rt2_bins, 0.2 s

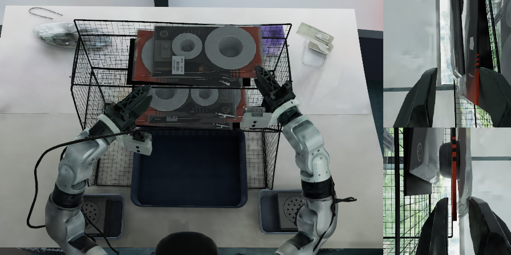R 445 -146 398, 88 48 1, -1 0 100, 20. L 389 89 407, 73 -69 -3, 0 5 -100, 40. Camera -1 4 1147, 39 -1 -92, -1 -100 1

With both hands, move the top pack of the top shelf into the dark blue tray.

0 128 127 127 132 129 139 255 128 128 128 128 128 128 130
